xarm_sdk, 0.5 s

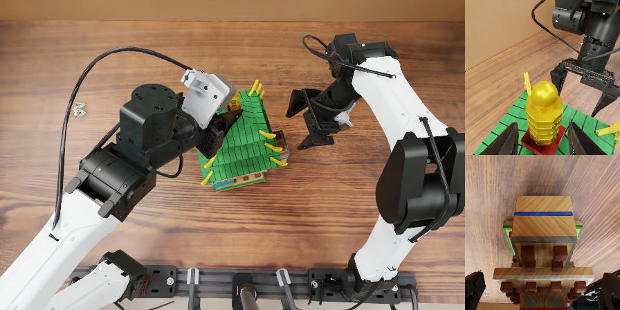R 330 -121 130, -14 48 -86, -97 -25 2, 81. L 285 29 313, 64 -65 -40, -71 -70 0, 34. Camera -7 14 837, 36 2 -93, 2 -100 -1
right.set_servo_cartesian([330.4, -120.6, 130.2, 178.9, 30.1, -76.0])
right.set_gripper_position(725)
left.set_servo_cartesian([284.6, 29.0, 313.2, 179.4, -66.4, -44.8])
left.set_gripper_position(306)

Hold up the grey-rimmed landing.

right.set_servo_cartesian([330.4, -120.7, 130.1, 178.9, 30.1, -75.9])
right.set_gripper_position(735)
left.set_servo_cartesian([252.7, 62.2, 347.5, 174.2, -67.8, -38.7])
left.set_gripper_position(313)
